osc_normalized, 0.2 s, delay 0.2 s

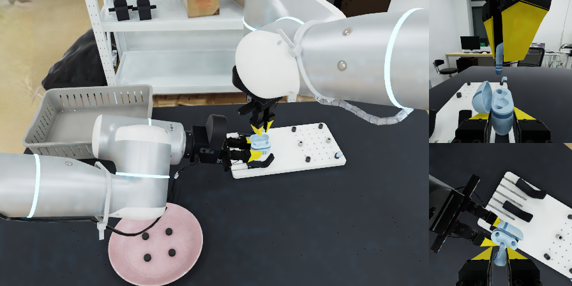R 697 -65 149, 1 1 -100, 64 -77 0, 14. L 703 -58 72, 14 -95 -27, -99 -15 0, 22. Camera 81 34 704, 72 1 -70, 0 -100 -1

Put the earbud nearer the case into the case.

[0.003, -0.004, -0.027, 0.000, 0.000, 0.000, 0.76, 0.000, 0.000, 0.000, 0.000, 0.000, 0.000, 1.00]
